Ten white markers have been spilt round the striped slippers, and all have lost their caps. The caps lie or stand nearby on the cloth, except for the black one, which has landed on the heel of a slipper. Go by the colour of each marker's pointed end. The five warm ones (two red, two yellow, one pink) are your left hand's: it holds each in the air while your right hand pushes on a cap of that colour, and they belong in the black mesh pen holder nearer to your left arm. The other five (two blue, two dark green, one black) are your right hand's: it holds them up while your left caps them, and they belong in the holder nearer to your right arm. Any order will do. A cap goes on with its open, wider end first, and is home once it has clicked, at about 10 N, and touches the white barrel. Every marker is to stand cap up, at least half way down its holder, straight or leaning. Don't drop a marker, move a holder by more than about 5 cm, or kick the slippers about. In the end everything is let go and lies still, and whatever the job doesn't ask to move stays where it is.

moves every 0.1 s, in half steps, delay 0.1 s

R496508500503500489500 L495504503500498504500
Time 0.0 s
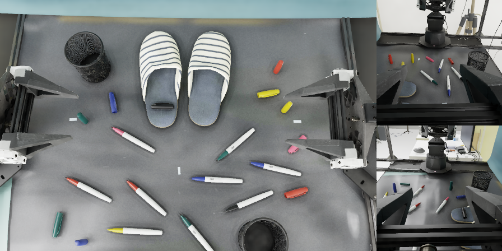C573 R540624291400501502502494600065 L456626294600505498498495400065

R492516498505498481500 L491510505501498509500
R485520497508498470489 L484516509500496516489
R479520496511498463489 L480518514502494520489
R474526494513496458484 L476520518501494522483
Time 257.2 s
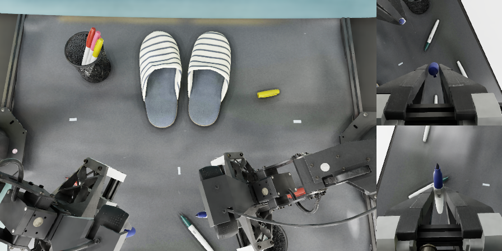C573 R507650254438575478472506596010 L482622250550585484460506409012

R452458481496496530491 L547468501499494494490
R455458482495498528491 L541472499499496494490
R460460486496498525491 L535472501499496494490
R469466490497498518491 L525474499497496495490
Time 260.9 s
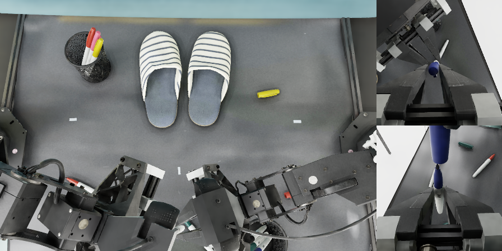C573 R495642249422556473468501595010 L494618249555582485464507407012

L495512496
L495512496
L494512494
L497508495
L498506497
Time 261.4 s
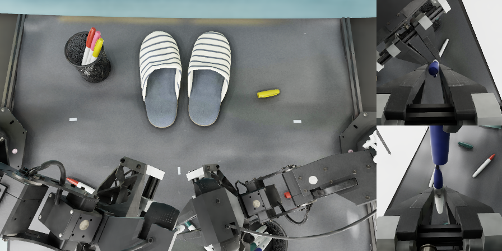C573 R495642249422556473468501595010 L494619249554583485464507407012

L499504498
hold
hold
hold
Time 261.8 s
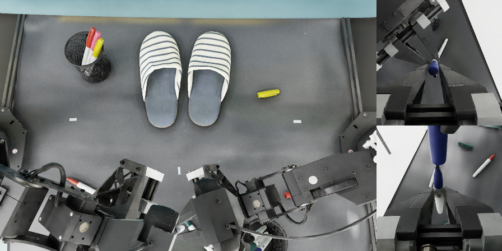C573 R495642249422556473468501595010 L493619249554583485464507407012

hold
hold
L502500499
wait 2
L502502499
hold
L503504501
L502506499
L503508501
L503514501
L503518501
L502524503
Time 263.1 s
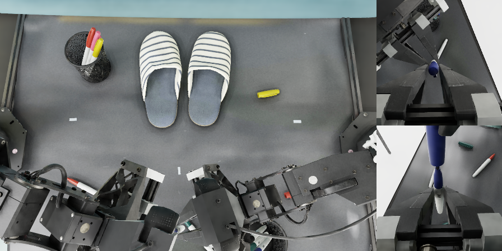C573 R495642249422556473468501595010 L494620248554583485463507407012

L504528502
L505530504
L506530503
R499500498 L506532503
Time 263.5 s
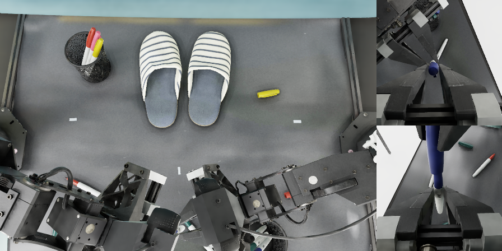C573 R495642249422556473468501595010 L494624248555582485463508407012

R497494499 L505534504
R496494500 L504532502
R497492499 L503532501
R496488500 L504532502
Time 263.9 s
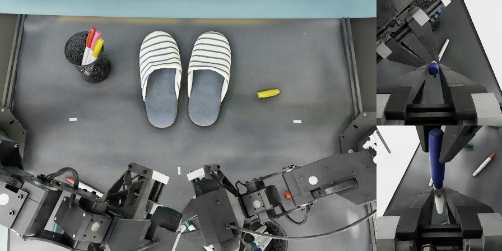C573 R495642249422556473468501595010 L495627249556582485463508407012

R496488500 L504532502
R496482500 L504532502
R496486500 L502528503
R493484500 L501524502
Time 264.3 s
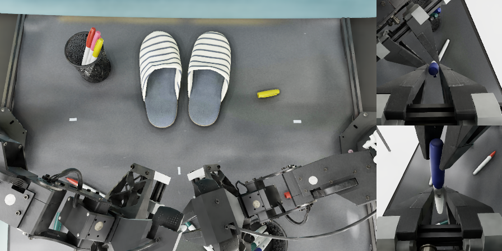C573 R496643249423558473468502595010 L495629249556582485463508407012

R493482500 L500522500
R493480500 L501520502
R493482500 L501520502
R493482500 L501520502
R493484500 L500520500
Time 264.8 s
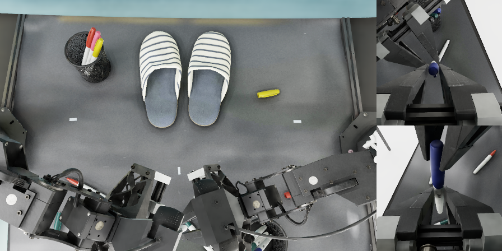C573 R496643249423558473468502595010 L495629249556581485463508407012

R496486500 L498518501
R496488500 L500514500
R494488501 L499516503
R496490500 L499514503
R497492502 L499514503
R498492501 L500514500
R498492501 L498516501
R497494502 L499514503
R498492501 L499514503
R498496501 L499516503
L499518503
L499518503
R498496501 L498518501
L501516502
L501516502
L498496501
L496478500
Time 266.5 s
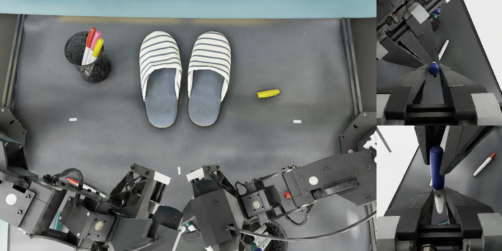C573 R495641249422557473468502595010 L495629249556581484464507407012

L496480500
R504504500 L500490500
R506510499 L502494499
R506510499
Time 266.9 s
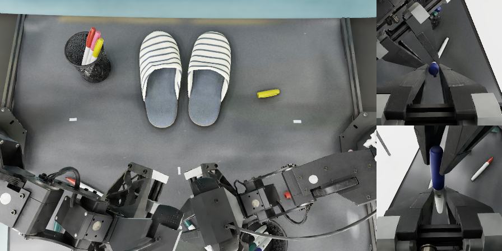C573 R494640249421555473468501595010 L494627249554583485464507407012

R506510499 L502496499
R506510499 L502496499
R506510499
R506510499 L503496501
R504510500
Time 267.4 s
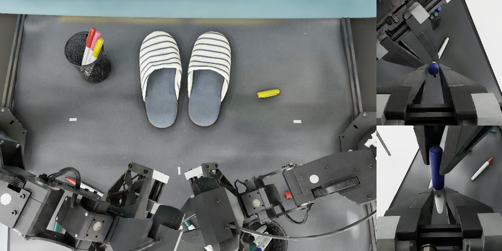C573 R494640249421555473468501595010 L495627249554583486464507407012

R503510498
R503510498
R502510499
R502508499
R502506499
R502508499
R502508499
R502504499
R502504499
R502504499
R502504499
R502504499
R502506499
R502504499
R500504500
R500504500
R500504500
R500504500
hold
R500504500
hold
L500498500499500498516
L500498500500500500516
L500500500500500500514
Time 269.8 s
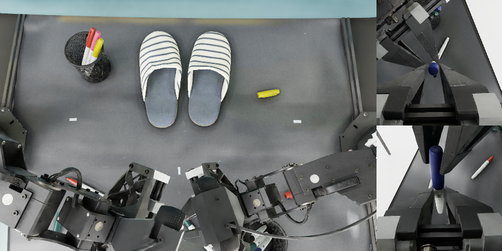C573 R495640249422556473468501595010 L495627249554583486464507407019

hold
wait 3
L496490500
L491486501
R520498498501498497491 L486474504
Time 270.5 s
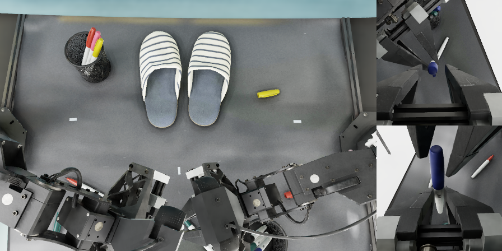C573 R495640249422556473468501595010 L494627249554583486464507407027

R540496493503496494491 L481462507
R566492487504492491491 L476460507497494499500
R582488478504488491491 L473464509492488502500
R577488477504488491491 L474470508492486502500
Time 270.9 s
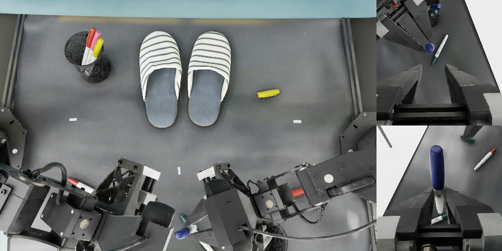C573 R501640248425560472466501594010 L491623250553583486465506406027

R577492477506486490491 L474478508489484504500
R581496476506486490491 L471488510487480505500
R587502475506484490491 L469496514486476508500
R562502483503488494491 L475504510491484508500
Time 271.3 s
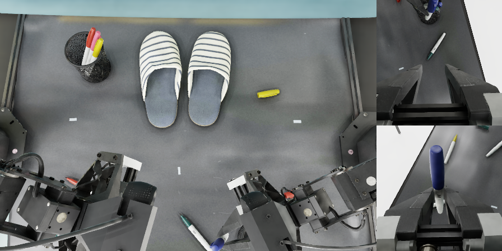C573 R517639244431565467458501591010 L487618252553583486478498403027

R558516485505488493491 L474514511491484508500
R563532489506488490491 L470522513487480510500
R574542485506486490491 L470520515485476511500
R560560488506488490491 L472524516488476511506
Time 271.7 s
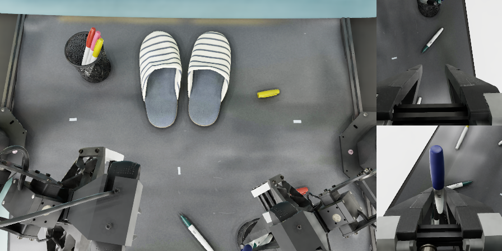C573 R525641242436568465453501588010 L483619253552584485487490401027

R542574497507492492491 L471526517488474511506
R528584505505496493491 L471528517488474511500
R518562503504498495491 L478524515492482509500
R514564501 L480524514492482509500
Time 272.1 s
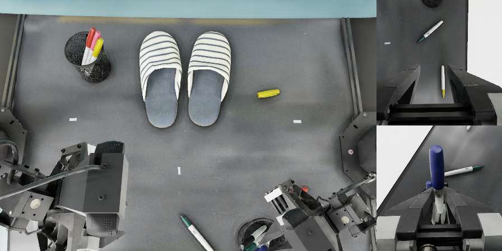C573 R533653242440571464450501587010 L478622254550586485502481402032

R513566502 L481524515492480509500
R514568504 L482524517491480508500
R512562505 L483524514492482507500
R508544502 L489522513497488506500
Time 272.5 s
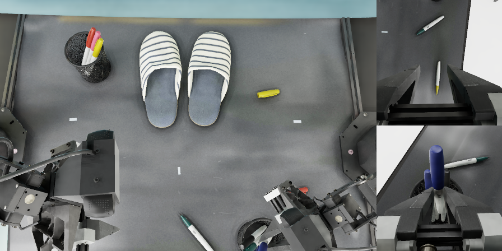C573 R534662243440571464450501586010 L475624255548586484513475404032

R507538500 L488522511497488506500
R510536501 L489522513495486507500
R510534501 L487522514495486507500
R508532502 L489522513497488506500
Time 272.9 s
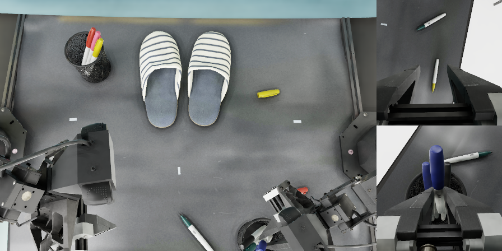C573 R535666243440571464450501587010 L474625256547587484519473406032

R507532500 L489520513497488506500
R507530500 L491520512497488506500
R508530502 L491522512497488506500
R508526502 L494520513497490506500
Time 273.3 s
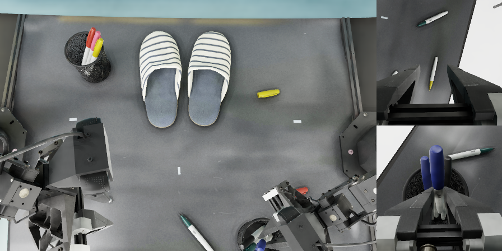C573 R535669243440571464450501586010 L472626257547587484526470408032

R507522500 L495518512499494505500
R505518501 L497516511500496504500
R506514499 L499516510
R505514501 L498516508
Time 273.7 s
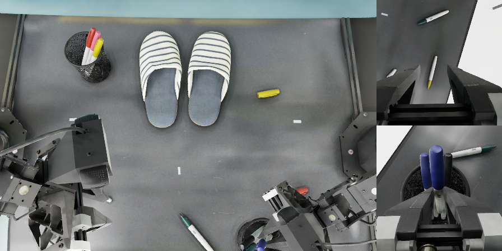C573 R536670243440571464450501586010 L472627257546587484527469409032

R505514501 L498516508
R504510500 L500512507
R503506498 L500508504
R502504499 L501504502
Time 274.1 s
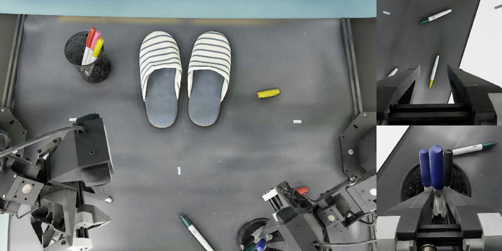C573 R536671243441572465450501586010 L471628258545588485529470409032

L500504500
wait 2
R500500500500500500514
R500500500500500500512
R500500500500500500509
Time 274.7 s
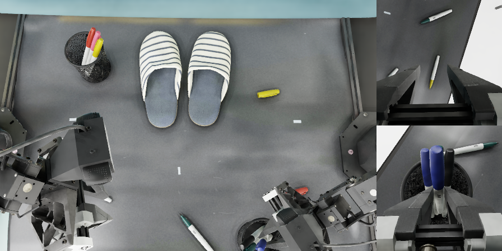C573 R536672243441572465449501586016 L471628258545588485529470409032

hold
hold
hold
R502496503 L495500503498494501500
R505492504 L489498504495488503500
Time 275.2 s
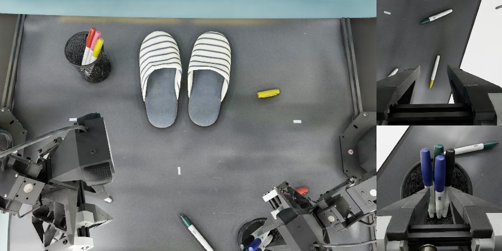C573 R536672243441572465449501586021 L471629258545588485529470409032

R507486505 L479496508492482507500
R511478507 L473492513488476507500
R512474509506494503500 L467492515485474506500
R513474511514488504500 L465494516485474506500
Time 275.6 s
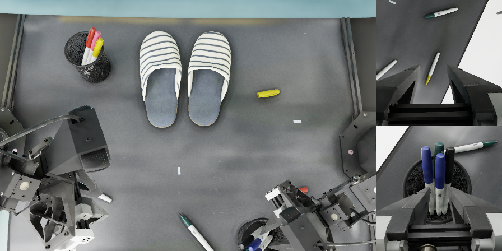C573 R538670244442573465448500586021 L468629260543589486544466417032

R515474510524478505500 L464498518488474507500
R513470506529472506500 L465502520488472507500
R509464504530468508508 L465504520486472508500
R509464504530468508508 L464504518486472508500
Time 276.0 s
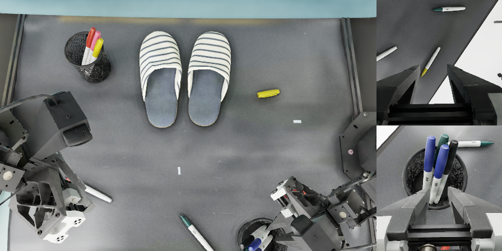C573 R541667246446578469435485575024 L462630263541590486559462429032

R510464506527468507508 L466510517488472507500
R510464506527468507500 L466510517488472507500
R510466506529468506500 L468514516489472509500
R510466506528466505500 L468516516489472509500
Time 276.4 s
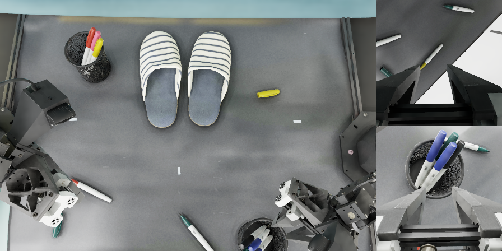C573 R543664248449581472423472558032 L457632265539591486571461441032

R513468506528466505500 L470520515489472509500
R512470509526466506500 L472522516489472509500
R516472512525466504500 L472522516489472509500
R515476514525466504500 L474524515489470509500
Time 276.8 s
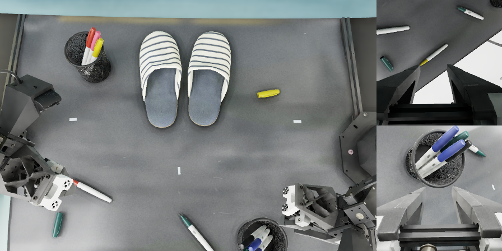C573 R547660250454586478413461529032 L451636268536592487583462460032

R515482514526466501500 L475526512489470509500
R513488515526466501500 L476528511489472509500
R514492517526466501500 L476528511489472509500
R513494518524466502500 L479530512489470509500
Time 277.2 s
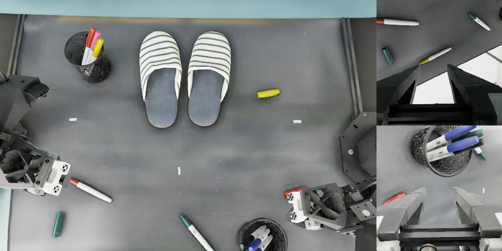C573 R550659253458589482409458505032 L448640270534593487590464476032

R513498518523464500500 L481530511491470508500
R513504518524464498500 L480532509491472508500
R514508520524466498500 L480534509491472508500
R515512522523466496500 L482534508490472510500
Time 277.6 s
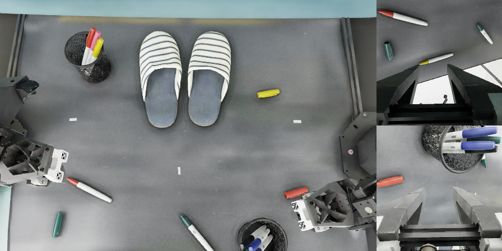C573 R552660255462591486412460476032 L444645271532594487594467496032

R513514523523466496500 L483534510490470510500
R514518524524466493500 L484536509490470510500
R513520523523464491500 L483538507492470509500
R515522522523464491500 L483538507492470509500
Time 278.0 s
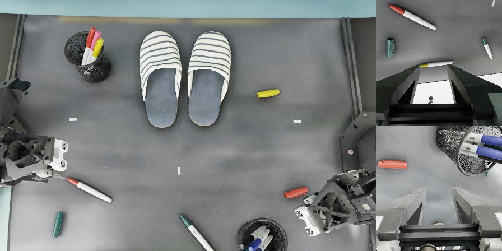C573 R554662258466594491420466450032 L442650273529595487595473515032

R515524522522464490500 L487536505492470509500
R515526522522464490500 L488538507492470509500
R512528521522464490500 L488540507492470509500
R512528521521464488500 L487542505493470511500
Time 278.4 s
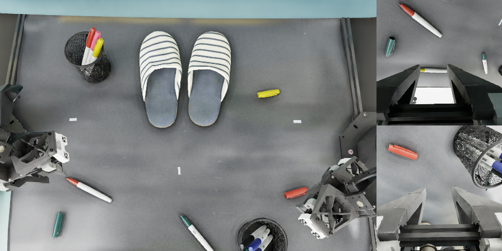C573 R556666260472596495435477428032 L440656274528595487591478534032

R514528520520462486500 L487542505493470511500
R514528520518462487500 L489544504493470511500
R514528520518462487500 L490544503493470511500
R513528518517462486500 L490544503494470513500
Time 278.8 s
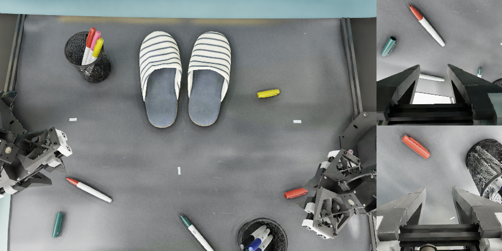C573 R558670263478597500455489411032 L438662275526596487584484551032

R513528518517462486500 L490544503494470513500
R511528519517462486500 L490544503495470512500
R513530518514462485500 L490544503494470510500
R513530518513460483500 L492542502494470510500
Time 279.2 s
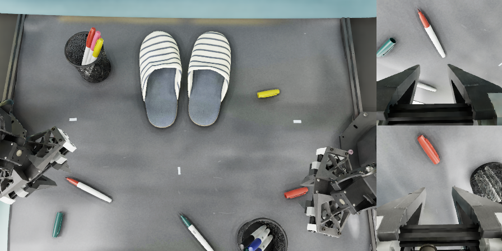C573 R560675265484599504483501402032 L438669275523597488572492568032

R512530516513462483500 L492544502494470510500
R511528515512466484500 L492540502494472510500
R509522511509476488500 L492532502496480509500
R507518512507480489500 L494526501498484508500
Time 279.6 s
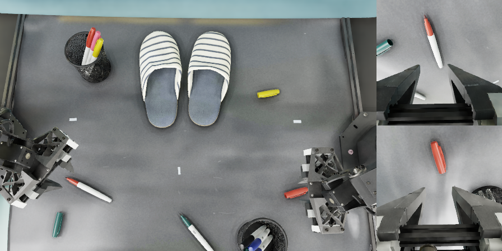C573 R561678266490599507504507400032 L437675275521597488562496578032

R508518509507480489500 L494524501498486508500
R506516510506478490500 L494524501499488505500
R505512509505482493500 L494522501499490505500
R505514509507482492500 L492522502499494505500
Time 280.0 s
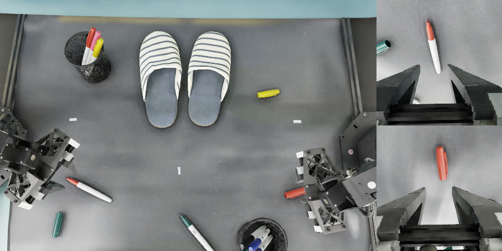C573 R561681267494599508519510402032 L438678275520597489556498583032

R505514509506482490500 L491522501
R506512506504484491500 L493520500
R503506505503492494500 L493516500
R501502506 L491512501
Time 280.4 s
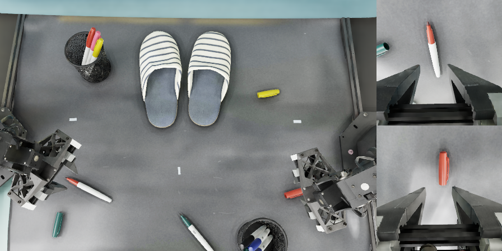C573 R562683267497599510529510405032 L438680275520597488555499584032

R500500504 L491508501
L494506501
L491506501
R500500504 L491506501
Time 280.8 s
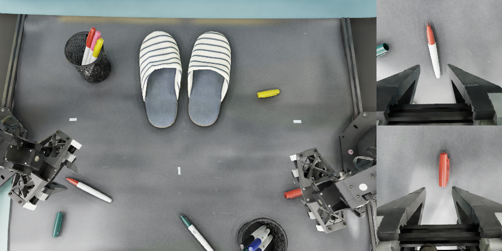C573 R562683268497599510530511405032 L438680275520597488555499584032

L492506502
L496504500
hold
hold
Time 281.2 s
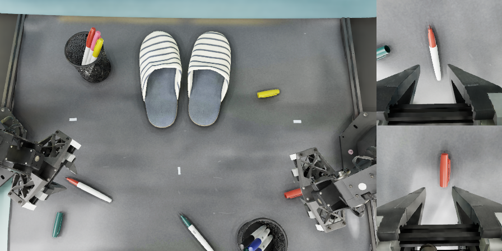C573 R562683268498599511529511405032 L437681275518598488554500584032

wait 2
R507520496 L504522495502494499500
R515534494 L509540492502490499500
R518536494 L508540491500490500500
R517536497 L508534491500492500500
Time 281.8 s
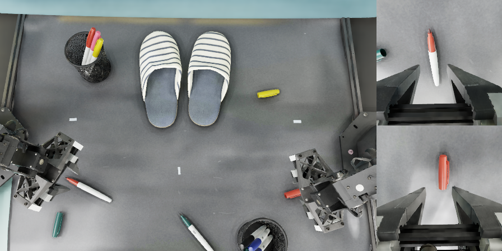C573 R563687267497599510529510405032 L438686275518598490550500587032

R513534502502500499500 L508530493500492500500
R511534503502502499500 L507528492500492500500
R511530503 L507522492499494498500
R511524503502502499500 L505518493499496498500
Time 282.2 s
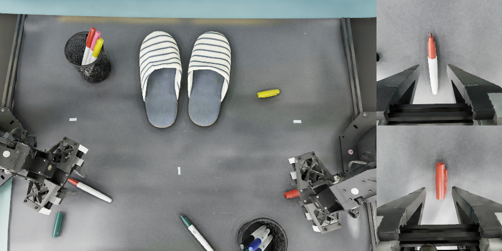C573 R563691267497599510528511405032 L439691274518598491546500589032

R511518503 L504514495
R508518502 L502514496
R507520500 L506512494
R508520502 L506514494
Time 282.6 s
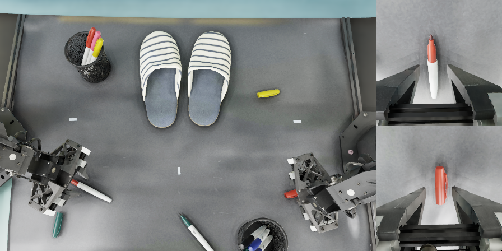C573 R563694267497599511527511404032 L440693274519598491545500590032

R508516502 L508510493
R508510502 L506504494
R509508504 L503500494
R509506504 L505498493
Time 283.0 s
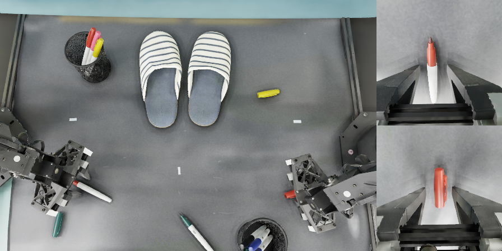C573 R563695267497599511527511404032 L440695273519598491544500590032

R509504504 L505498493
R509504504 L506498494
R508504502 L505498493
R505502501 L503498494
